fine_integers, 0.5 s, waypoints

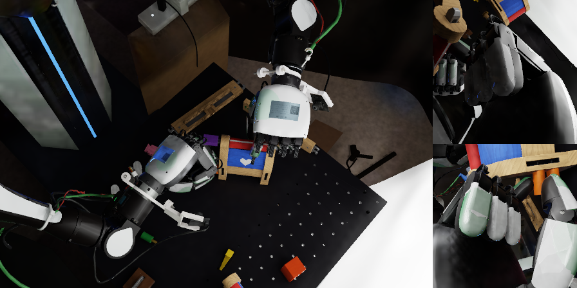R 412 35 51, -2 60 -80, 22 -78 -59, 11, tips 38 89 68, 39 53 72, 23 75 4, 40 72 -8, 55 70 -19. L 458 106 121, -32 -46 -83, 67 -73 14, 16, tips 18 -91 79, 18 -48 81, 14 -73 18, 31 -73 7, 48 -74 -3. Camera 647 -201 913, -28 30 -91, 73 68 0
41222,3474,5096,-24837,-2879,-699,1096,3829,8899,6773,3921,5253,7218,2306,7452,410,3996,7220,-771,5514,7047,-1949,45832,10550,12100,25593,9295,-6781,1561,1832,-9138,7915,1771,-4774,8133,1419,-7313,1763,3084,-7349,742,4768,-7358,-299

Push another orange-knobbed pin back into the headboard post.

41434,3699,5097,-24864,-2818,-757,341,3829,8981,6797,3924,5221,7231,2331,7458,440,3995,7220,-772,5511,7047,-1952,45621,10350,11893,25553,9270,-6987,0,1827,-9197,7932,1771,-4788,8128,1422,-7313,1768,3082,-7349,738,4768,-7358,-299
